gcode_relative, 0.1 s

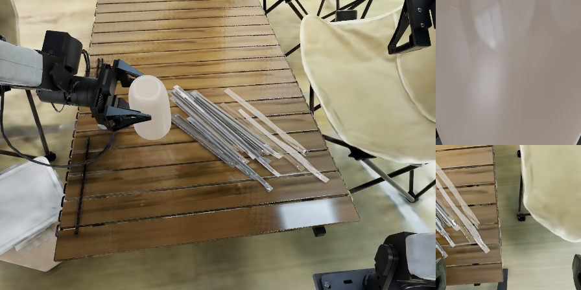R 270 -353 298, 45 1 -89, 0 -100 -2, 98. L 355 74 126, -15 -99 -7, 96 -16 24, 76. Camera -81 2 551, 59 -10 -80, -10 -99 5

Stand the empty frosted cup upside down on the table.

T2 G91 G1 X-0.3 Y0.3 Z-7.2 A0.1 B1.3 C0.0 S69.5
